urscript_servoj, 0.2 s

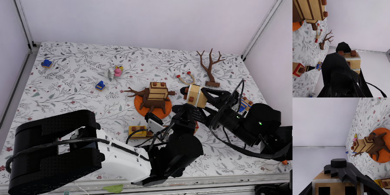R joints 63 78 33 33 28 92, 265 -93 215, 84 52 -17, -11 -14 -98, 74. L joints -80 106 53 44 -56 -104, 212 -25 204, 91 -41 -7, 11 7 99, 29. Camera -122 206 699, 62 -18 -77, -10 -98 15
servoj([1.0966, 1.3574, 0.5750, 0.5776, 0.4838, 1.6105]) # right
rq_move(56) # right
servoj([-1.3990, 1.8549, 0.9231, 0.7706, -0.9737, -1.8101]) # left
rq_move(177) # left

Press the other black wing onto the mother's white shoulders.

servoj([1.1045, 1.3604, 0.5779, 0.5920, 0.4595, 1.6163]) # right
rq_move(90) # right
servoj([-1.3816, 1.8603, 0.9658, 0.7850, -0.9687, -1.8187]) # left
rq_move(208) # left
